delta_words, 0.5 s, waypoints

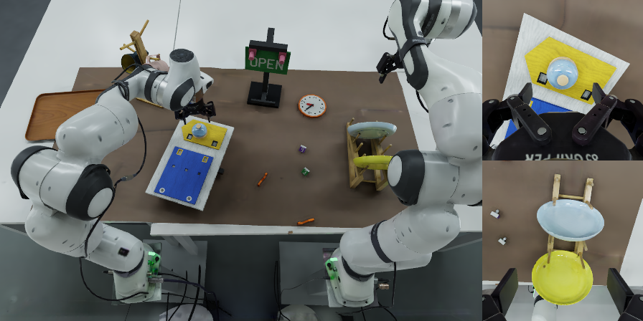R 502 775 672, -1 99 -16, 100 1 1, 88. L -175 983 655, 0 100 -1, 99 0 11, 88. Camera 1145, 0 90 44, 100 0 0

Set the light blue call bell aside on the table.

L left 1 down 62 near 2 tipaway 0
